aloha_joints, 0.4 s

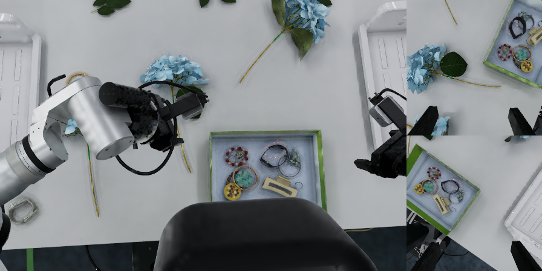R joints 16 -80 -20 -129 -82 65 -94, 261 -339 266, 22 24 -95, 57 -82 -7, 87. L joints -54 51 -42 -112 62 73 97, 354 78 216, 15 -38 -91, -93 -37 0, 86. Camera 166 13 1055, 18 -1 -98, -6 -100 0
[-0.935, 0.884, -0.735, -1.951, 1.079, 1.276, 1.690, 0.99, 0.285, -1.400, -0.357, -2.260, -1.427, 1.138, -1.649, 0.99]

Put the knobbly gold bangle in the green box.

[-0.920, 0.856, -0.702, -1.799, 1.000, 1.185, 1.592, 1.00, 0.285, -1.400, -0.357, -2.260, -1.427, 1.138, -1.649, 1.00]
